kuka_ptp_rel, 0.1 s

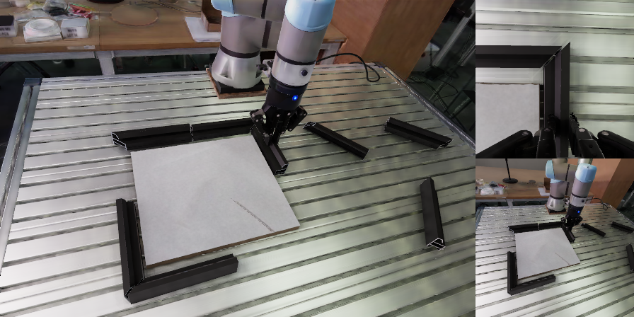R joints 62 -100 151 -142 -90 -29, 302 -7 37, 0 0 -100, -3 100 0, 17. Camera 744 -295 494, -63 30 -72, 30 95 13

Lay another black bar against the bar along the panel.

PTP_REL {A1 0.64, A2 -2.80, A3 -1.29, A4 3.98, A5 -0.18, A6 0.04}
GRIP(57.0)
